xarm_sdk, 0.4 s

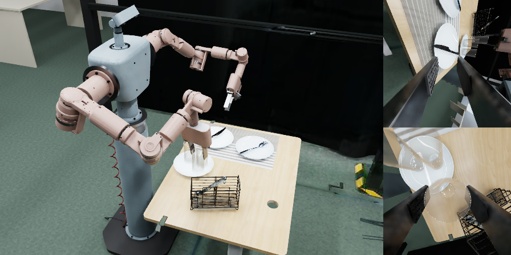R 403 -92 153, 8 18 -98, 96 -27 3, 61. L 402 403 118, -6 -83 -55, -5 -55 83, 30. Camera 784 -1241 1123, -28 78 -56, 94 34 0
right.set_servo_cartesian([403.3, -92.4, 153.3, 178.4, -11.0, 74.7])
right.set_gripper_position(632)
left.set_servo_cartesian([402.4, 403.2, 117.8, 123.4, -0.6, -4.5])
left.set_gripper_position(310)

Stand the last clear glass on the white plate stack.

right.set_servo_cartesian([390.2, -96.0, 147.5, 178.6, -10.4, 75.8])
right.set_gripper_position(208)
left.set_servo_cartesian([402.6, 403.1, 118.0, 123.4, -0.7, -4.5])
left.set_gripper_position(316)
